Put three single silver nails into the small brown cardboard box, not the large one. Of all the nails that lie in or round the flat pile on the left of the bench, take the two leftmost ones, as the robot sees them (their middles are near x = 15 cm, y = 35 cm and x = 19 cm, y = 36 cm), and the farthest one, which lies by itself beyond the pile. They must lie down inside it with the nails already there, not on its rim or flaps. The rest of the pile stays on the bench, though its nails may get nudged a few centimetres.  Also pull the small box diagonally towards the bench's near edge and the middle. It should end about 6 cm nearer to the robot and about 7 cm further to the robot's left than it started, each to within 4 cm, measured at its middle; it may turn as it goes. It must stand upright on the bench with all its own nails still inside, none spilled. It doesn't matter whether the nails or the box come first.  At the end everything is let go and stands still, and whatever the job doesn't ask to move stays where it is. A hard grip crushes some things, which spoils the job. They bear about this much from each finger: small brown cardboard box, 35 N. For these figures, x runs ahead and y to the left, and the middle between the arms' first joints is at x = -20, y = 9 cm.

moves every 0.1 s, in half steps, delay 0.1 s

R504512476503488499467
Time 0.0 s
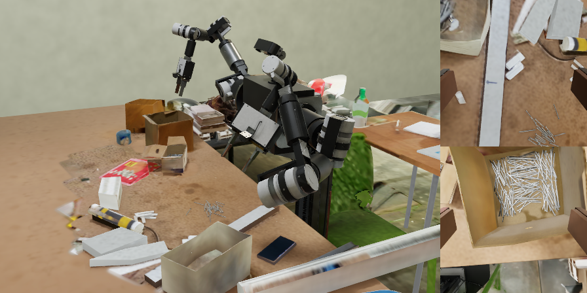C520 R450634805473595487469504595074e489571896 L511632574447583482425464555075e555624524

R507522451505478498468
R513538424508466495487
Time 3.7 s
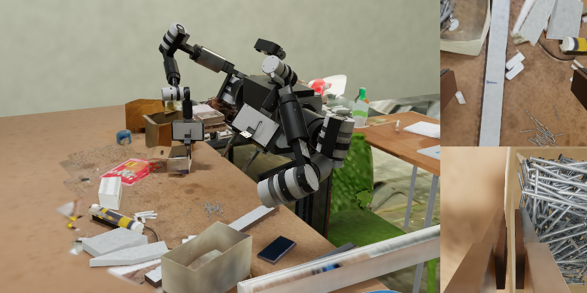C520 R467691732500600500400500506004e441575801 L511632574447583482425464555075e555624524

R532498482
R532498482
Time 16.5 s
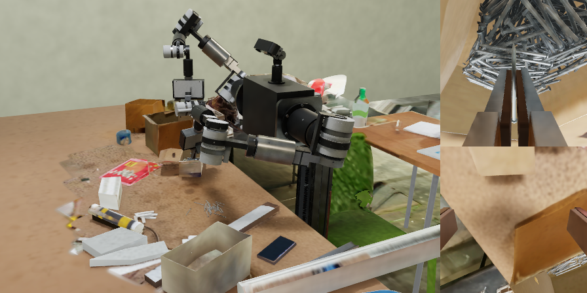C520 R466651765500600500400500506073e452562846 L471690732484589543412507453008e498619617

L500500500500500500507
hold
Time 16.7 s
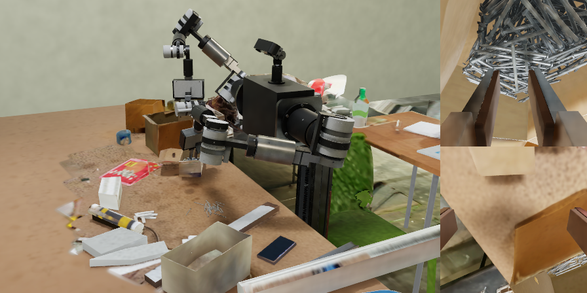C520 R466651765500600500400500506073e452562846 L471690732484589543412507453018e498619617

hold
hold
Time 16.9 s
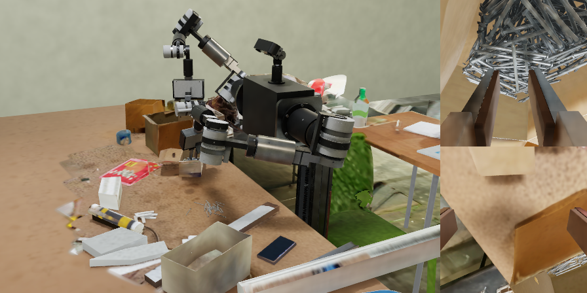C520 R466651765500600500400500506073e452562846 L471690732484589543412507453019e498619617

L500476500
L500450500
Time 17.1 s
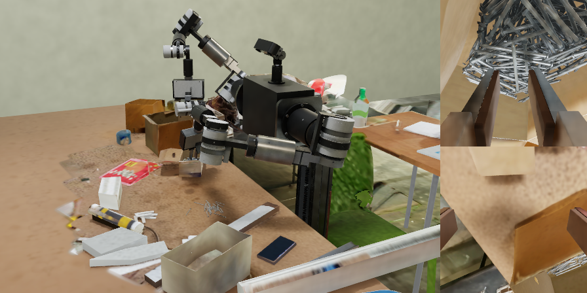C520 R466651765500600500400500506073e452562846 L471689732484589543412507453019e499618617

L507430475496498499500
L514420450494496498500
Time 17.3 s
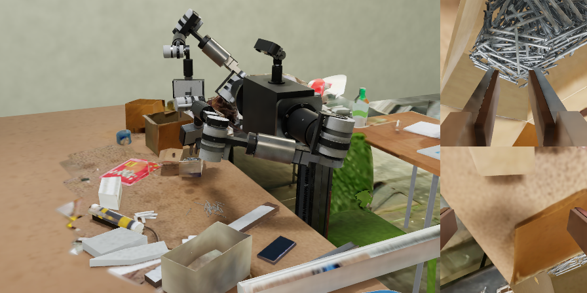C520 R466651765500600500400500506073e452562846 L471685732484589543412508453019e499616617

L522450416491490497500
L530484388488486493500
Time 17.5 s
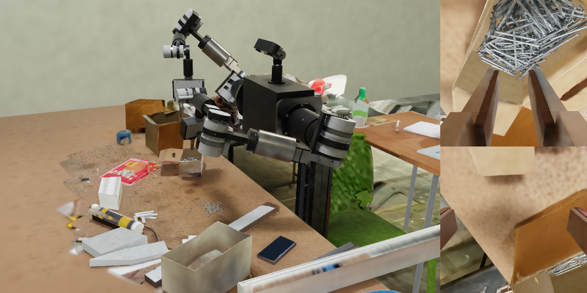C520 R466651765500600500400500506073e452562846 L474675724485591540414507450019e500609611

L532498378488486491500
L532502378488486491500e521468412
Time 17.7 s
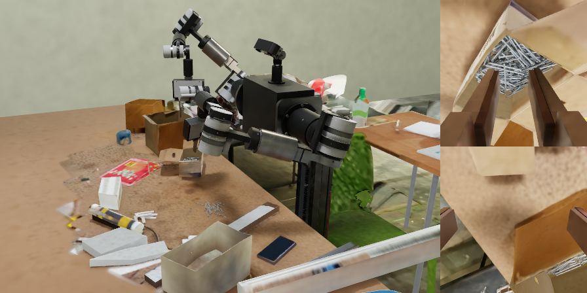C520 R466651765500600500400500506073e452562846 L478674712486593535417507445019e502605603

L532510378486486493500e526472416
L532514378486486493500
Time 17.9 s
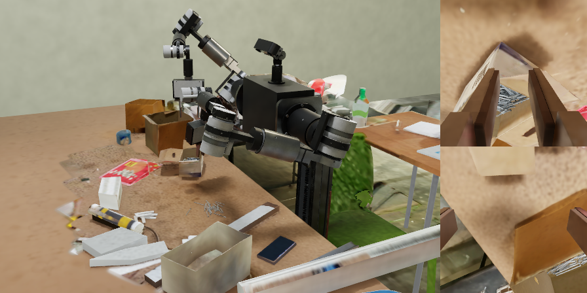C520 R466651765500600500400500506073e452562846 L482675698487595529420507441019e504603593

L532520382488486493500
L532524382488486493500
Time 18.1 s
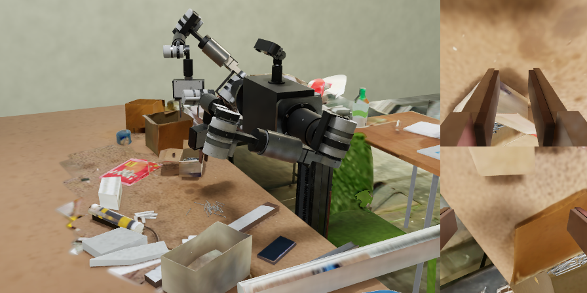C520 R466651765500600500400500506073e452562846 L485677685488597523423506436019e507601585

L533528380488488491500
L532532382488486491500
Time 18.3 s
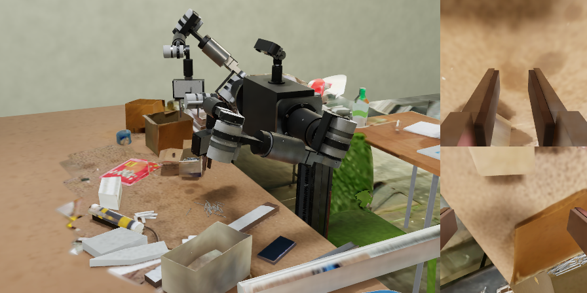C520 R466651765500600500400500506073e452562846 L489680672490598518427505432019e510602576

L534534383488486491500
L534532383486486491500
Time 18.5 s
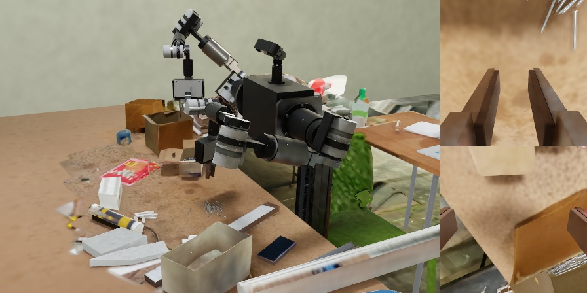C520 R466651765500600500400500506073e452562846 L493684660493599513430504428019e514603568

L534532383486486491500
L534532385488486493500
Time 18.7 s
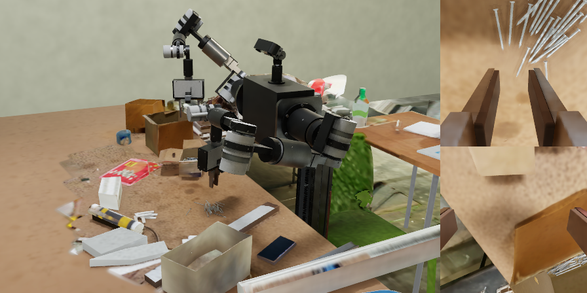C520 R466651765500600500400500506073e452562846 L496687647495600508434503425019e518604560

L527534401489488494500
L522536421490490492500e530536453
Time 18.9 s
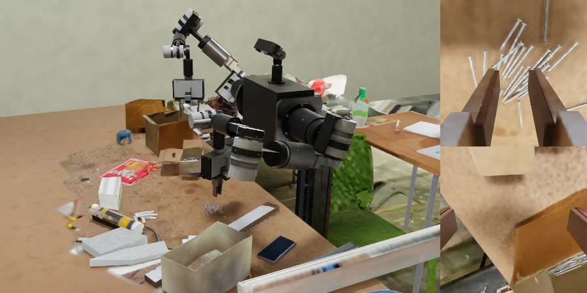C520 R466651765500600500400500506073e452562846 L500691635498600503438501421019e523606553

L516542450495494496500e515544469
L509546476
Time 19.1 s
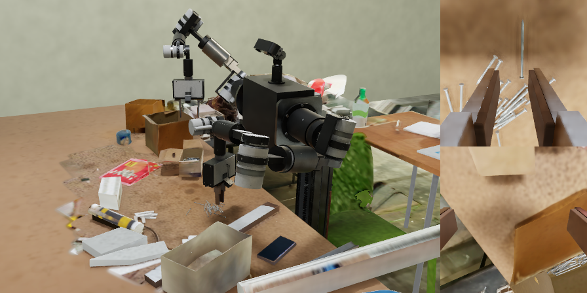C520 R466651765500600500400500506073e452562846 L502695628500600500441500419019e526610548

L504544489
L501542496
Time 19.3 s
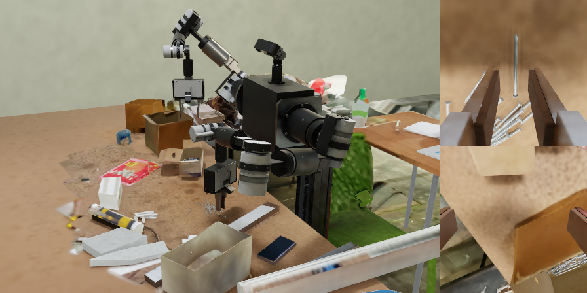C520 R466651765500600500400500506073e452562846 L502700626500600500441500419019e527613546

L503524499
L503506499
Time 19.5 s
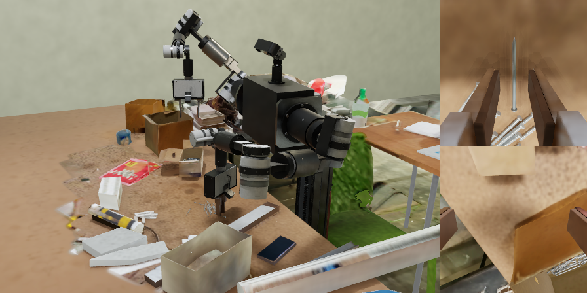C520 R466651765500600500400500506073e452562846 L502703625500600500441500419019e526615546

hold
hold
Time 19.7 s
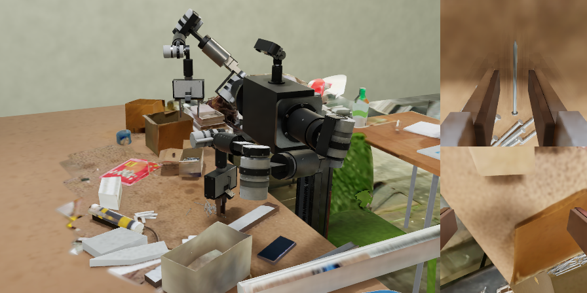C520 R466651765500600500400500506073e452562846 L503704625500600500441500419019e526616546

L500502500
L500504500
L500506500
L500506500
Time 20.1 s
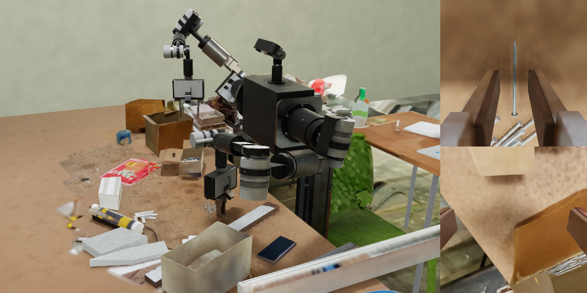C520 R466651765500600500400500506073e452562846 L503704625500600500441500419019e526616546

L500504500
L500504500e498522499
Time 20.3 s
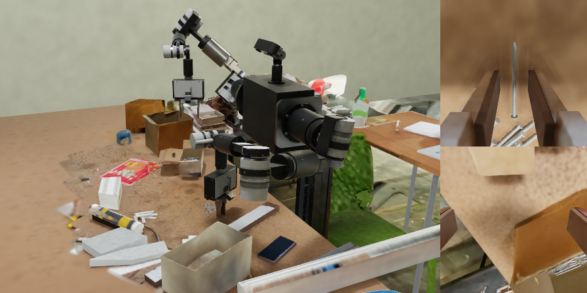C520 R466651765500600500400500506073e452562846 L503705625500600500441500419019e526617546

L500506500e498526499
L501506503
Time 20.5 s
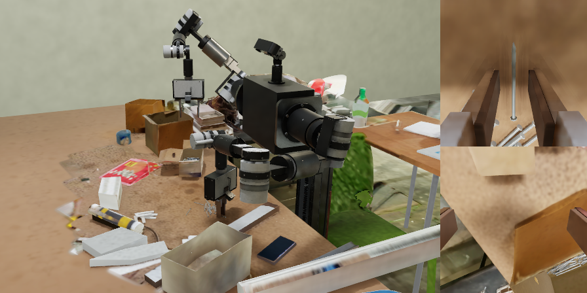C520 R466651765500600500400500506073e452562846 L503705625500600500441500419019e526619546

L500504500
L500500500
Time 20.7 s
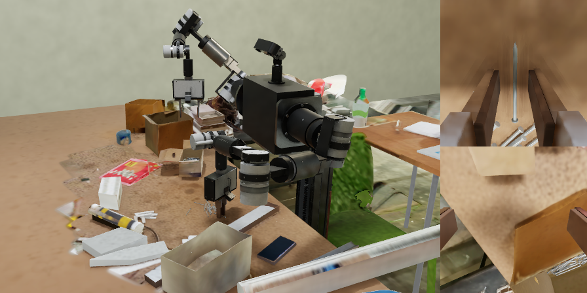C520 R466651765500600500400500506073e452562846 L503706625500600500441500419019e526620546

hold
L500498500
L501498498
L499498497
L498500499500500500495
L500502500500500500495
L500502500500500500493
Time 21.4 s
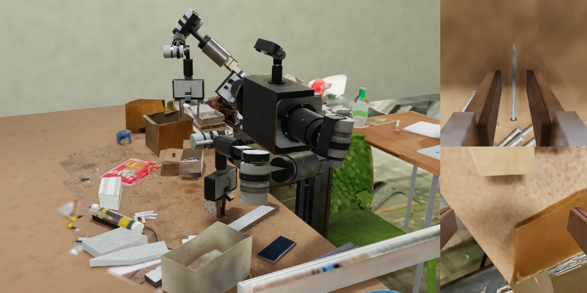C520 R466651765500600500400500506073e452562846 L503705625500600500441500419016e526620546

L500500500500500500494
L500500500500500500495
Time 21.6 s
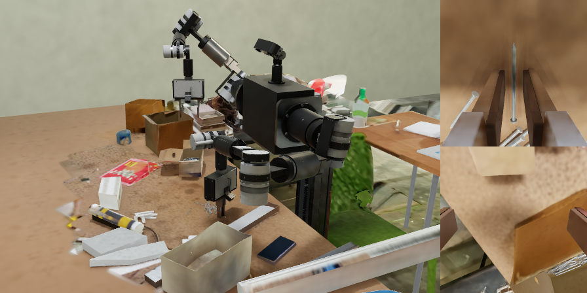C520 R466651765500600500400500506073e452562846 L503706625500600500441500419011e526620546

L500500500500500500495
L500500500500500500495
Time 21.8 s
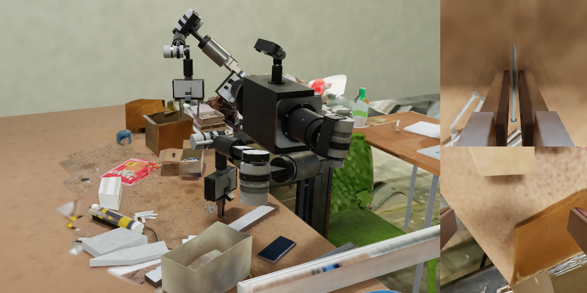C520 R466651765500600500400500506073e452562846 L503706625500600500441500419006e526620546

hold
hold
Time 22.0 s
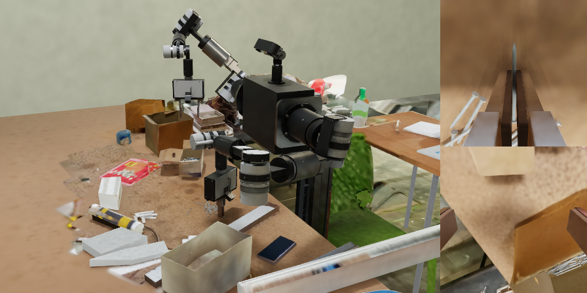C520 R466651765500600500400500506073e452562846 L503706625500600500441500419003e526619546

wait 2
L500470500500500500506
L500440500
L497460501
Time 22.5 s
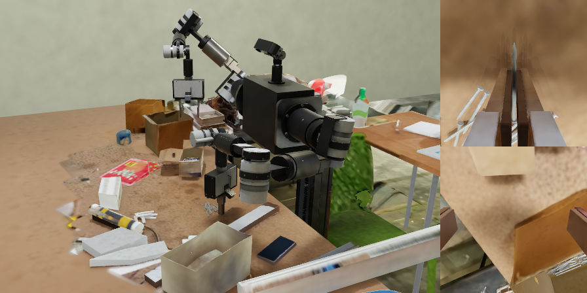C520 R466651765500600500400500506073e452562846 L503701625500600500441500419003e527617546

L497490501e500506500
Le499512497
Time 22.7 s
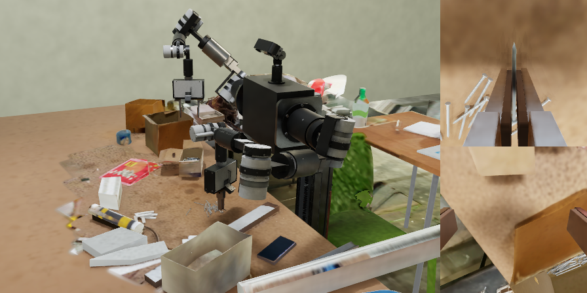C520 R466651765500600500400500506073e452562846 L503698625500600500441500419003e527616546

hold
hold
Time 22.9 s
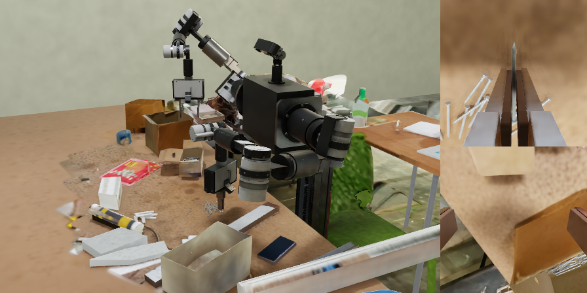C520 R466651765500600500400500506073e452562846 L503698625500600500441500419003e527617546

hold
L492484521503504503500
L487468542505508504500
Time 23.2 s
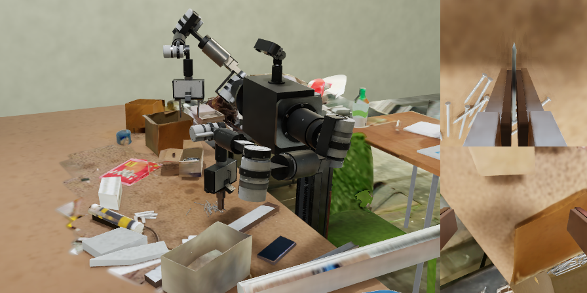C520 R466651765500600500400500506073e452562846 L502697626499600500441500419003e526616546

L477448568509514505500
L470434589510518508500
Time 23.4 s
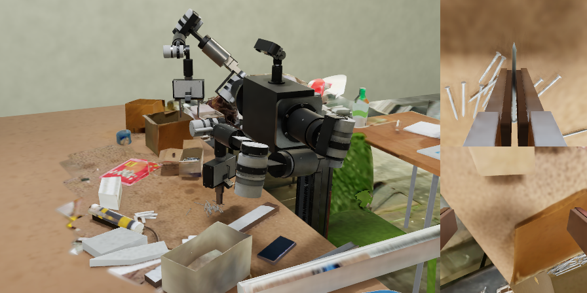C520 R466651765500600500400500506073e452562846 L500693632498600503438501422003e524614549

L466434600511520510500
L464438606513520511500e457480565
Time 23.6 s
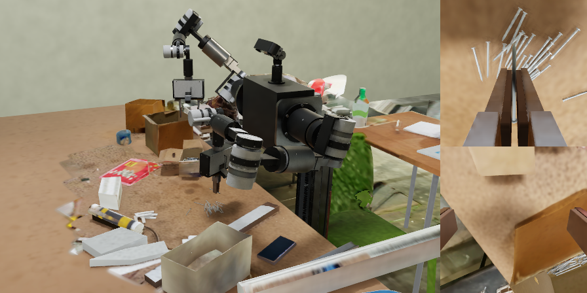C520 R466651765500600500400500506073e452562846 L497686642495600507433502426003e520611555

L463448612512520509500e457488572
L464458617512520509500
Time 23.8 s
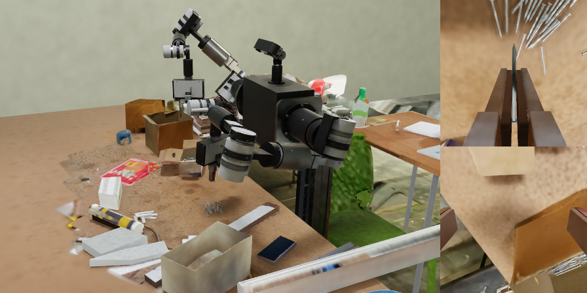C520 R466651765500600500400500506073e452562846 L493680654492599512427503431003e516608562

L462472620513520511500
L461482620513520511500
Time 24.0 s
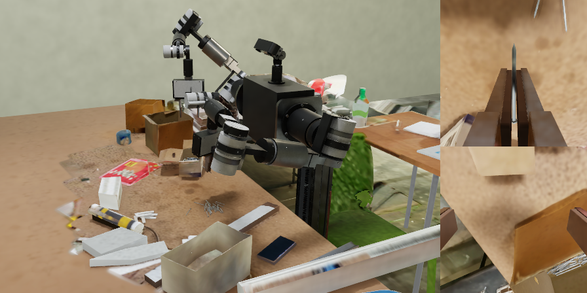C520 R466651765500600500400500506073e452562846 L489676667489598518422503437003e511607571

L462492620512520509500
L462498622510520508500
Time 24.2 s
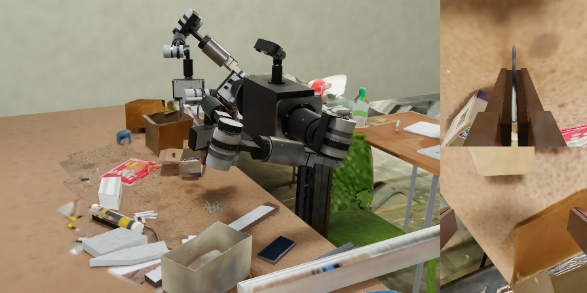C520 R466651765500600500400500506073e452562846 L484674680487596524418503443003e507607579

L462500622512520509500
L462498622512518509500
